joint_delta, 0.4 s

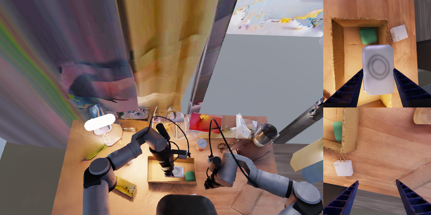R joints -60 -71 67 -123 -75 79 -39, 268 -229 130, 0 0 -100, 30 -95 0, 77. L joints -70 30 -62 -68 95 76 130, 337 -18 109, -31 -40 -86, -94 2 33, 61. Camera 72 35 1328, 46 1 -89, 3 -100 0

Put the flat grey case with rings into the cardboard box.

R500500500500500500500501 L515475490547491482532459
